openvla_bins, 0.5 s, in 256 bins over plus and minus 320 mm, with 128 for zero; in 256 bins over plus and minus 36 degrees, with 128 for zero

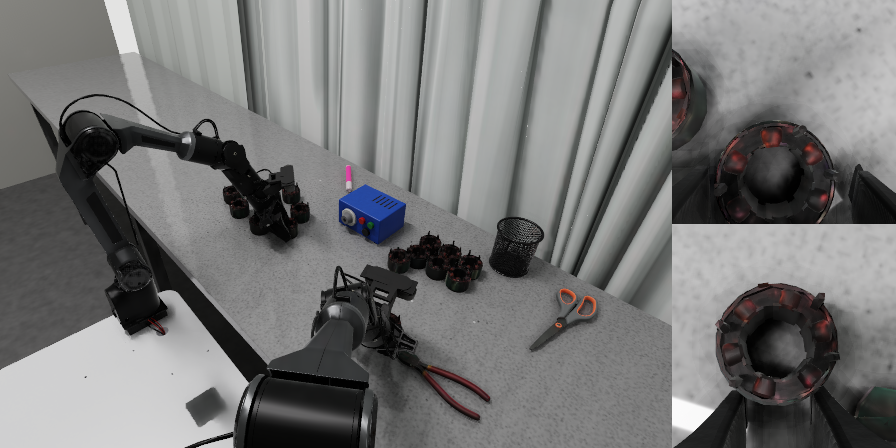R 78 203 737, 24 45 86, 88 28 -39, 28. L -124 3 990, 47 68 56, 13 58 -81, 61. Camera 626, 1 -80 -60

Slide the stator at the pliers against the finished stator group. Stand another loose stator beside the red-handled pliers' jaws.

136 118 140 128 127 126 71 129 129 129 128 128 128 76
